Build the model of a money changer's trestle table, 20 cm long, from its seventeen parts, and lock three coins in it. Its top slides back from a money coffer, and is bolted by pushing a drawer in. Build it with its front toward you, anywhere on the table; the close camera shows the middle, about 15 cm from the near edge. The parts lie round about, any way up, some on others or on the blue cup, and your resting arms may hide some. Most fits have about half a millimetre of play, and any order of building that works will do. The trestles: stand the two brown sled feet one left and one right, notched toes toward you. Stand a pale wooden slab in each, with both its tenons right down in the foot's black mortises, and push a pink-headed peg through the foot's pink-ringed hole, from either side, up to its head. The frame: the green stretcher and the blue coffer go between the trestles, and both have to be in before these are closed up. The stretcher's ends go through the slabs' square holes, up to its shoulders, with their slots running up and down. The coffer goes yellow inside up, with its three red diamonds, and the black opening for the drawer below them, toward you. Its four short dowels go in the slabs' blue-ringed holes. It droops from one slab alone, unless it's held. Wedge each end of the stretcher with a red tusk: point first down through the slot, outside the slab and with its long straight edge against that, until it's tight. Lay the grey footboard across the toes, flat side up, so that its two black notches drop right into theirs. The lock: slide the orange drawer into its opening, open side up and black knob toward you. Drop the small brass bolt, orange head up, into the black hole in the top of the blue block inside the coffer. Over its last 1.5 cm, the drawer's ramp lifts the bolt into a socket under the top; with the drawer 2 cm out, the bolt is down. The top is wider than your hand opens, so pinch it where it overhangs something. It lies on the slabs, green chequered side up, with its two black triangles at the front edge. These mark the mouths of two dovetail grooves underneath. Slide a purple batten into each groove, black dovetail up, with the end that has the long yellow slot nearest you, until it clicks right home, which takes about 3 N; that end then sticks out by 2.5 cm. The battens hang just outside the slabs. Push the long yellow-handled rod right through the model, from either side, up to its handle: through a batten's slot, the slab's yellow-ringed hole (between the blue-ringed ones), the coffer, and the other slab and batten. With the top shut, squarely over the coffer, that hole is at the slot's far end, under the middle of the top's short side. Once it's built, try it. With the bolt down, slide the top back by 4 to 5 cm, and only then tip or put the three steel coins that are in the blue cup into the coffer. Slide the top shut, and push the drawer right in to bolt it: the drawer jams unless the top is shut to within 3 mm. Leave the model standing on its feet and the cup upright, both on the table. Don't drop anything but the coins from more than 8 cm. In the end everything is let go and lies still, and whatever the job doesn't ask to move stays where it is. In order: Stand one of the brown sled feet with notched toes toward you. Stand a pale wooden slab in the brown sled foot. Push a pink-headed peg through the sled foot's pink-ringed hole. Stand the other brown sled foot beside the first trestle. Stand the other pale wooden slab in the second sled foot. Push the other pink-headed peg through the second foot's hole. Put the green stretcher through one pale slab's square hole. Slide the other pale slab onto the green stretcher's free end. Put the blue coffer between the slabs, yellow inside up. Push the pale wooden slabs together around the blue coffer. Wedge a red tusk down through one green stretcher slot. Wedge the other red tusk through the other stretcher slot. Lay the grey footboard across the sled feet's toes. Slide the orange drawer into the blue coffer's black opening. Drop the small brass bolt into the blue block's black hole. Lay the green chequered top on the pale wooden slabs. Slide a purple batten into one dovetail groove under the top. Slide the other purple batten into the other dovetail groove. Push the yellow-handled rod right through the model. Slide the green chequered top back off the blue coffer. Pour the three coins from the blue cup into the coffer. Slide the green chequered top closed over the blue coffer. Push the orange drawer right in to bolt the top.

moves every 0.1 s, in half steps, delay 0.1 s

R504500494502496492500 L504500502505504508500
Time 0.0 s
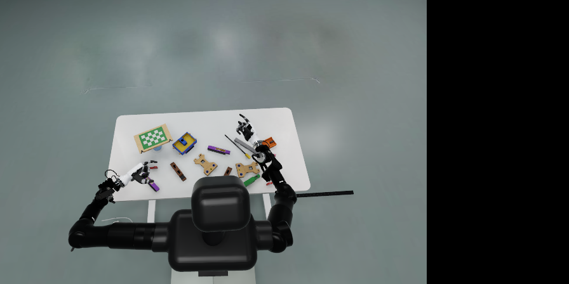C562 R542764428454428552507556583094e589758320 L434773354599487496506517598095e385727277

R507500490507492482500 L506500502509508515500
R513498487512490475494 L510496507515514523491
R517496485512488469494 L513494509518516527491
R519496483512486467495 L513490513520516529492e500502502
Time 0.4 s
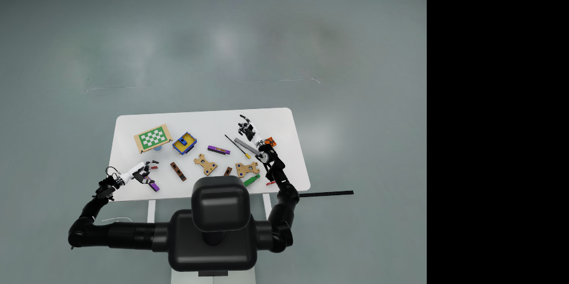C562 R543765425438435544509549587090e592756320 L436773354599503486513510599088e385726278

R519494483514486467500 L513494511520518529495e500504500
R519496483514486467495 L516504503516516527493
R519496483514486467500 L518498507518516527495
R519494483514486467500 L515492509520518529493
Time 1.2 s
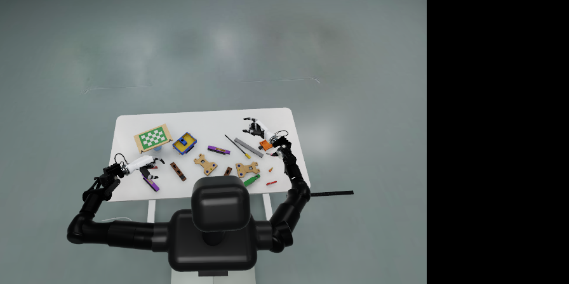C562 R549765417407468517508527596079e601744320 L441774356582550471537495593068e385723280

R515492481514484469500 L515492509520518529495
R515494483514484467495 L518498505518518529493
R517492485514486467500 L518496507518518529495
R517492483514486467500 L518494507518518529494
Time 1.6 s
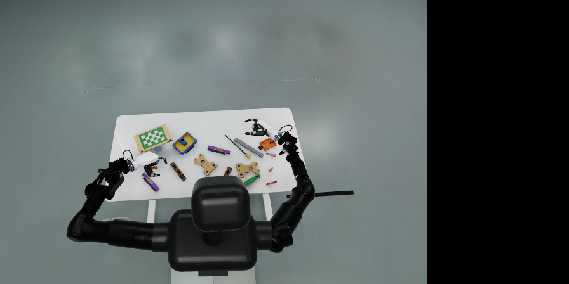C562 R552764413401490504502516599072e603738320 L443774358564571470550492586058e385723282

R515492481514486467500 L518494507518518527500
R515492481514486469494 L518494507518518527500
R515492483514486469494 L518494507518518529500
R515494483514486467494 L520494507520518529500
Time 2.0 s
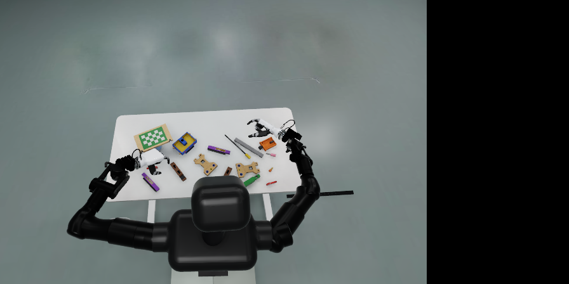C562 R555764409401514494495507600066e606732319 L445774359543586473562493578054e386722285

R513492481514484467500 L520494507520518529500
R513492481514484469495 L520494507518518527500
R513492481514486469500 L520494507518518527500
R513492481514486467500 L518494507517516523500
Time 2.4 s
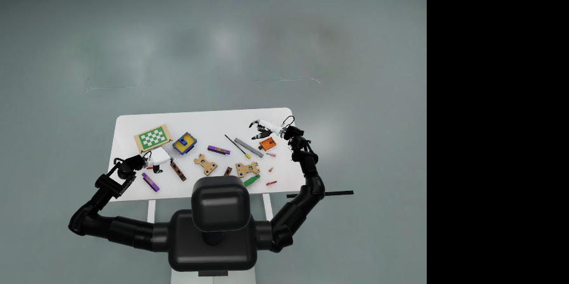C562 R558764405409538486484500599059e608726318 L448774361521596481572498569054e386723288

R513492481514486467500 L516494505513514519500
R513492483514484469495 L510496503507506510500
R513494481514484469495 L506496500
R513494481514486467500
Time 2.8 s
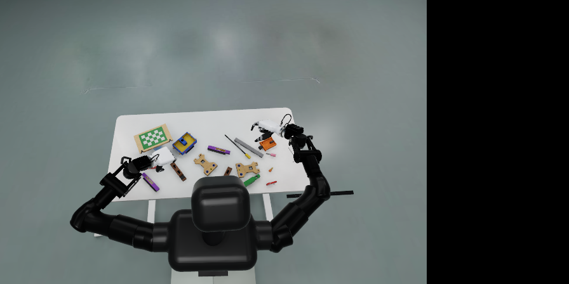C562 R561764401423561481473496596054e610720315 L450774361512598486576500565054e387723291

R513494481514486467500
R513494481514486469500
R513494481512486469500
R513494481512484467500
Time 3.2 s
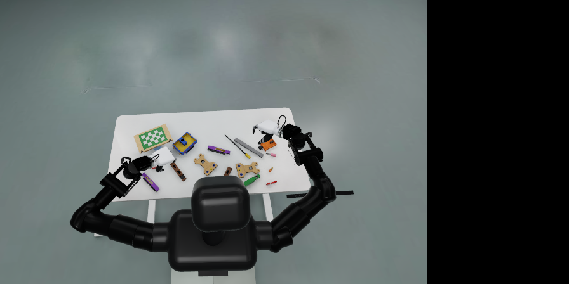C562 R564764397442579480462495593054e612715312 L450774361512598486576500565054e387723291

R511494481514484467500
R511494481514486469500
R511494481512486471500
R507496488507490480500
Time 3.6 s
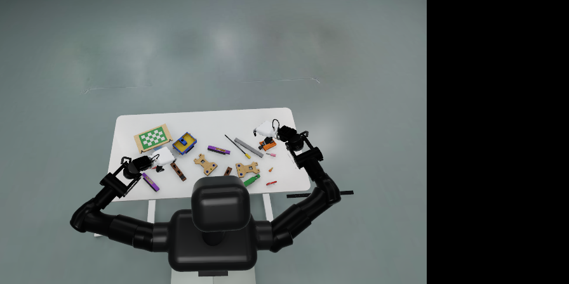C562 R567763393464592483452497587054e613712310 L450774361512598486576500565054e387723291

R505496490507492484500
R507498488507492482500
R507498488507494484500
R507498490505494486500
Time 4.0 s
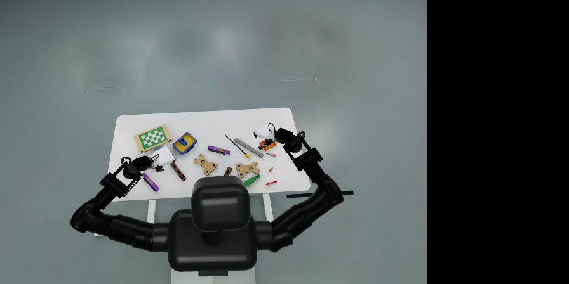C562 R568763391476596486447499585054e614710308 L450774361512598486576500565054e387723291

R507498490505494486500
R507498490507492484500
R506500492505494486500
R502498496502498494500
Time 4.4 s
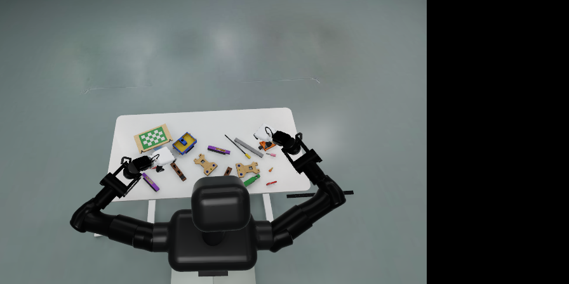C562 R569763389486598489443501582054e615709307 L450774361512598486576500565054e387723291

hold
hold
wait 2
L503526508
L505550514502496498500
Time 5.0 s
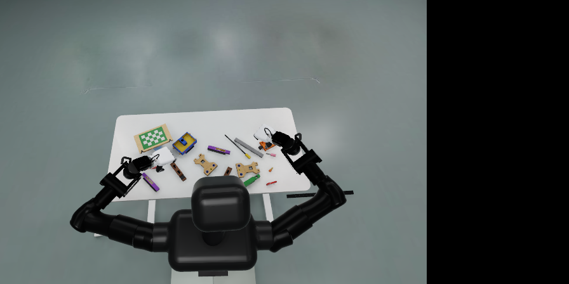C562 R569763389487599489443501582054e615709307 L449775362511599487576500565054e387724291

L509568515502496498500
L509574515502498500500
L511572515502498500500
L513572515502500502500
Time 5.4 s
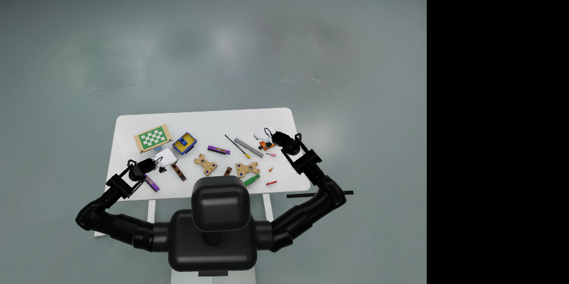C562 R569763389487599489443501582054e615709307 L450789366511599491574498567054e389731294

L513572515504502504500
L513570517504502502500
L513570515504504504500
L511564515504504504500e516514525
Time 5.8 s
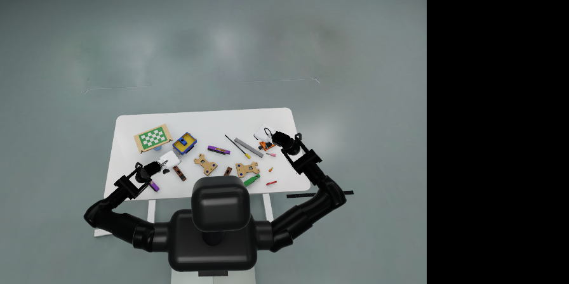C562 R569763389487599489443501582054e615709307 L452803370506600494575499566053e392738297

L511552511504504502500e512502527
L507530520508504504500
L505520514506502504500
L508520506502502502500
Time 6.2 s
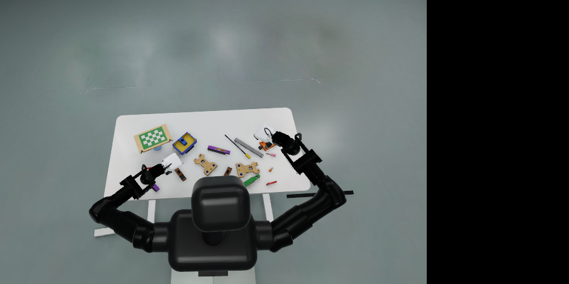C562 R569763389487599489443501582054e615709307 L453811372503600497576500565053e394739301

L506522504502504502500e507490520
L504522504e507484522
L501504516
L501506510504502502500
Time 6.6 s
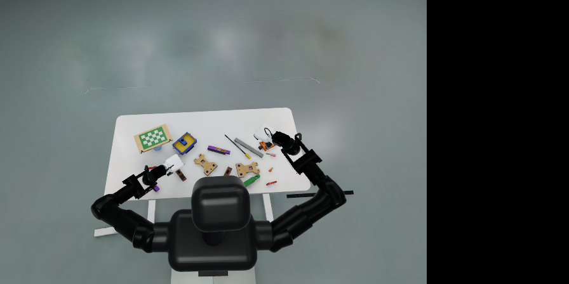C562 R569763389487599489443501582054e615709307 L453815373502600498577500564053e395739304

L504514502
L504514502e505488516
L502514502502502502500e507484520
L501498512506502502500
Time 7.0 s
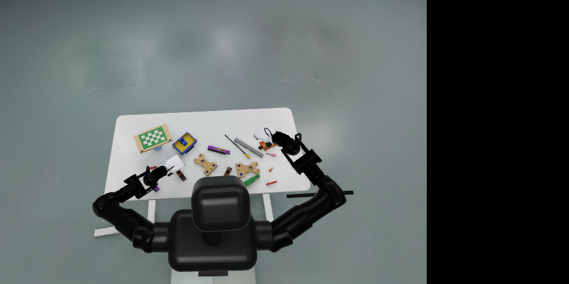C562 R569763389487599489443501582054e615709307 L454818373501600498578501563053e396738306

L502498508
hold
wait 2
L502512498
L502520498
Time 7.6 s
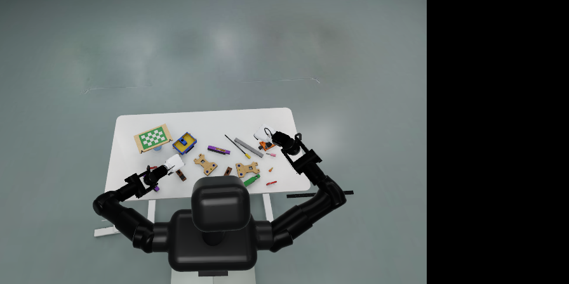C562 R569763389487599489443501582054e615709307 L454818374500600500578500562053e397738307

L500522496
L500514498e505490512
L500512498e505486516
L501500510
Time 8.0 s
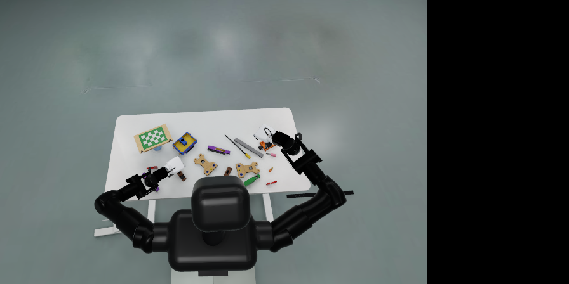C562 R569763389487599489443501582054e615709307 L454822373500600499578501562053e398738308

L502506506
L502512500
L502514498
L500512496e505490512
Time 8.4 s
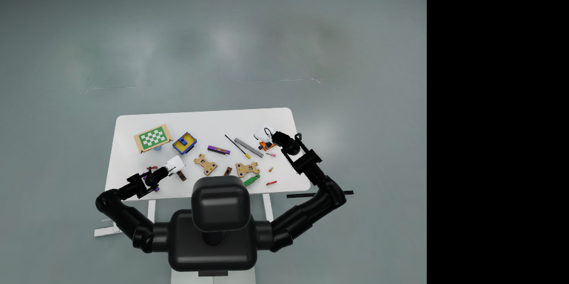C562 R569763389487599489443501582053e615709307 L454823374500600500578500562053e399738310

L500508496498502500460e505488512
L501492510502502498460
L502496504500500498475
L500498500500500500481
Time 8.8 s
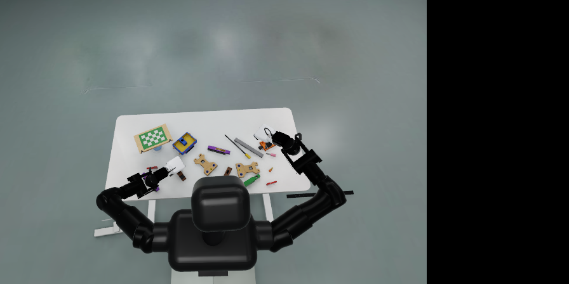C562 R569763389487599489443501582053e615709307 L454824374501600499579500562024e399737311

L500500500500500500481
L500500500500500500481
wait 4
L500488500
L500476500
L508472504500510500490
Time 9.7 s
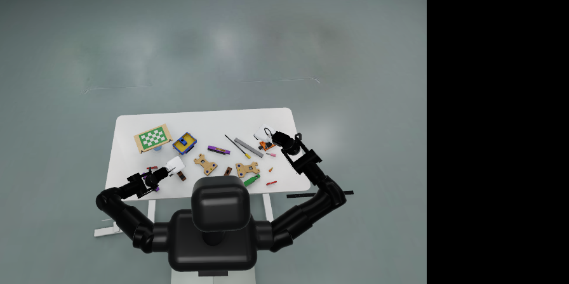C562 R569763389487599489443501582053e615709307 L454822374501600499579500562024e399736311

L514476505500518500490
L521486509502526500490
L525496510502532500490e520484531
L531502510500534500490e528486538
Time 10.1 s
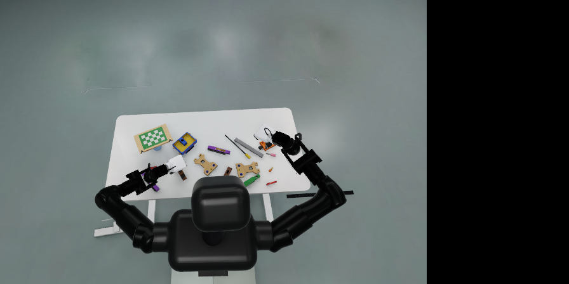C562 R569763389487599489443501582053e615709307 L457821373500600497589501546024e400733314

L537492518504534500490
L537496514502536500490
L532502508500534500490
L521500509502520500490
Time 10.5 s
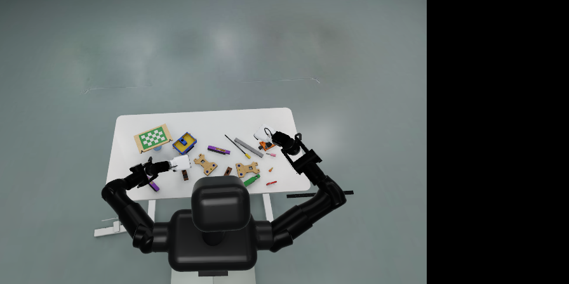C562 R569763389487599489443501582053e615709307 L464820376500600498597500523024e406732319

L518500505500516500490e525490524
L518502501500518500490e528488526
L521492513502518498490
L519496509502516498490
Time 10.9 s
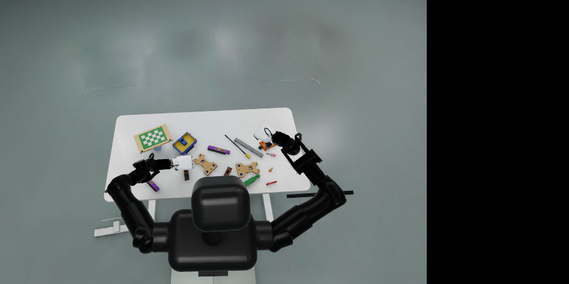C562 R569763389487599489443501582053e615709307 L467820377500600498599500512024e410732323

L510502503500510500490
L510502501500510500490
L512500503500510500490
L514500503500512500490e523494515
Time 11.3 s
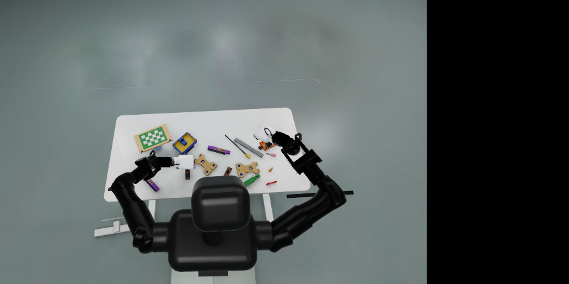C562 R569763389487599489443501582053e615709307 L468821377500600498600500504024e413733325

L510498503500508500490e519492513
L508494506
L504496502
hold
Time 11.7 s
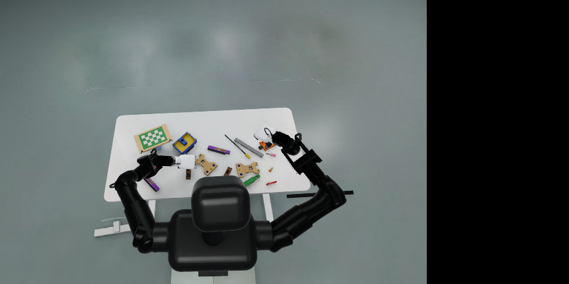C562 R569763389487599489443501582053e615709307 L470821377500600498600500501024e415732327

hold
L500506498
L500512498504500500490
L500514496
L500512492
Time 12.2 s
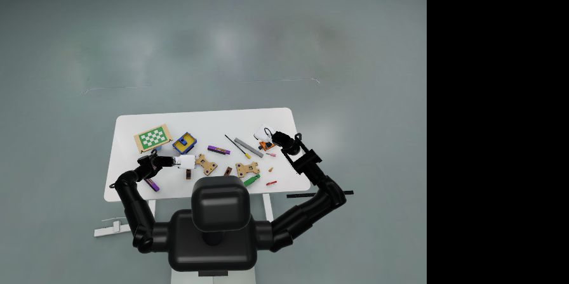C562 R569763389487599489443501582053e615709307 L470822378499600500600501501024e416733327

L500512496
L500516496
L500514498
L500508496500500500528
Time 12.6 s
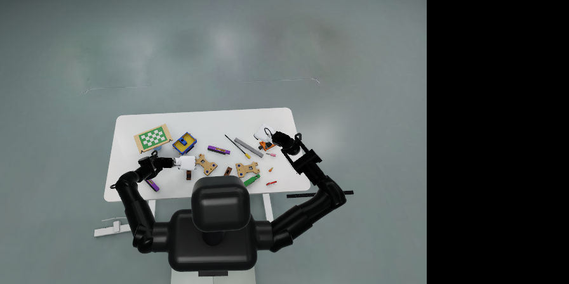C562 R569763389487599489443501582053e615709307 L470824377500600500600500501024e416734327

L500504498500500500528
L498502496500500500520
L498502498500500502505
L498502498
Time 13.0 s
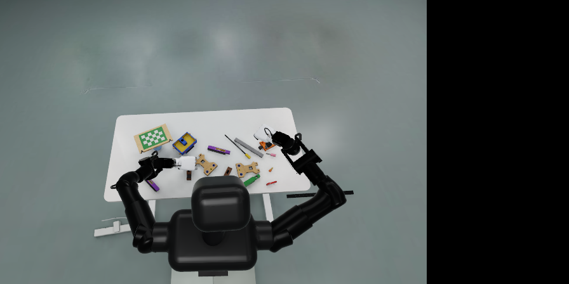C562 R569763389487599489443501582053e615709307 L470824377500600501600500501040e416734327

hold
hold
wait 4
L500496498
L500490498
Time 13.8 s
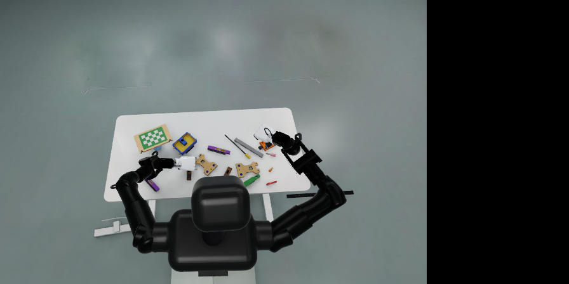C562 R569763389487599489443501582053e615709307 L470824377499600500600501501040e416733327

L498474502
L498460504
L506454506500492498505
L515456509502484498505
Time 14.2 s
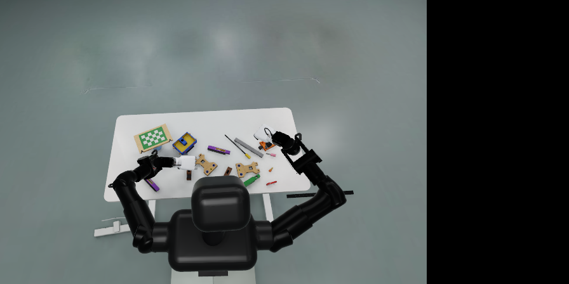C562 R569763389487599489443501582053e615709307 L470818377499600500600501503041e414730326

L527466510502474498507
L535472512500468498506
L541482511498466498508e511486509
L543486511500466498507e517492511
